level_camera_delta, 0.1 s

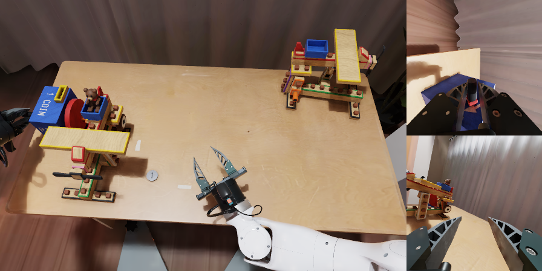R 3 687 303, -49 -12 86, 85 -26 45, 53. L -532 702 447, 23 49 84, 5 -87 49, 18. Camera 829, 0 88 47, 100 0 0

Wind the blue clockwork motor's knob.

R500500500500500500501 L499516488499500500499
